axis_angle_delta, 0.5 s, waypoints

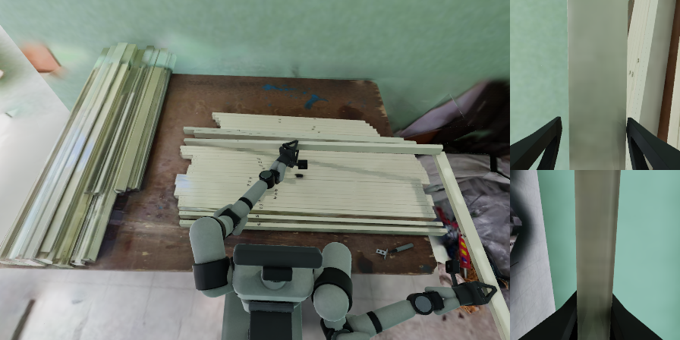R 27 -731 216, 21 -98 0, -8 -2 100, 18. L 633 -124 160, 82 -57 -7, -21 -18 -96, 53. Camera -149 43 1185, 53 2 -85, 4 -100 0

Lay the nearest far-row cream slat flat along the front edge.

right position: 0.0 0.0 0.0; gripper: 0.0
left position: 0.1 0.1 0.3; rotation: -0.72 -0.69 0.03 0.6; gripper: 0.0
